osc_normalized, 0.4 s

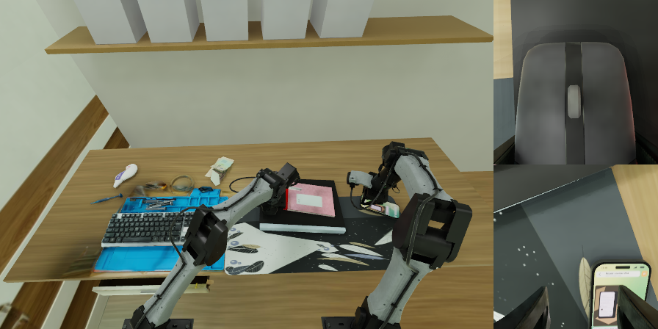R 394 -413 102, 11 10 -99, 92 -38 7, 45. L 415 -64 48, 34 0 -94, -6 -100 -2, 60. Camera -51 12 806, 66 1 -75, -1 -100 -2

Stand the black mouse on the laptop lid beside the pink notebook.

[0.036, -0.148, -0.036, 0.026, 0.102, -0.058, 0.05, -0.001, 0.000, 0.005, 0.000, 0.000, 0.000, -0.01]
